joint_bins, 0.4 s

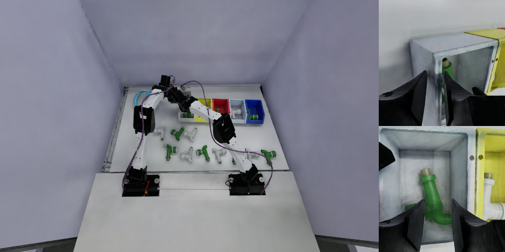R joints 42 144 131 -44 36 30, 483 27 80, 71 -13 -69, -3 -99 15, 35. L joints -13 140 125 -37 23 -27, 551 95 79, 45 -49 -74, -3 -84 54, 22. Camera -197 32 965, 52 -1 -86, -1 -100 0

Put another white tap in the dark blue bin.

135 121 140 75 122 179 93 128 128 128 128 128 128 6
